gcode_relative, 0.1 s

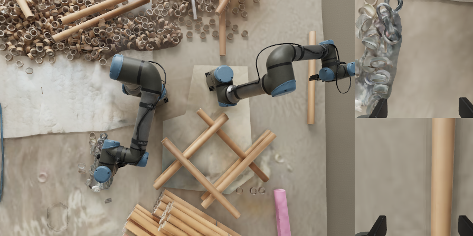R -182 -842 136, 1 1 -100, -29 -96 -1, 87. L -366 560 263, 0 0 -100, 4 -100 0, 87. Camera -211 247 1663, 1 -7 -100, -25 -96 7

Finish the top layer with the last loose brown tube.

T1 G91 G1 X6.0 Y-12.3 Z-12.2 A0.0 B0.0 C-0.2 S87.5
T2 G91 G1 X0.0 Y0.0 Z0.0 A0.0 B0.0 C0.0 S87.6
